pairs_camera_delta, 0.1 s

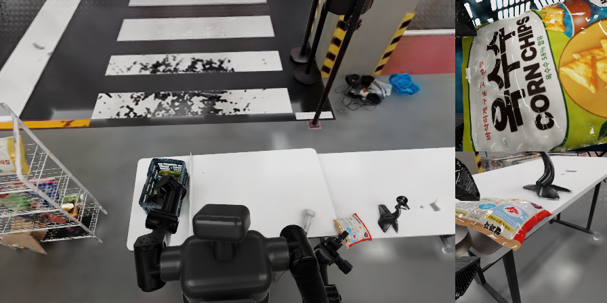R 629 475 1485, 66 -11 74, -43 76 49, 71. L -410 336 1602, -34 52 79, 87 48 6, 94. Camera 1524, -1 -56 -83

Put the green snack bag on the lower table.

R: position x=-2 y=-9 z=-15 rotation rx=+0.1 ry=+0.1 rz=+0.0 grip=+1 | L: position x=-4 y=-7 z=+1 rotation rx=+1.9 ry=+0.6 rz=+1.2
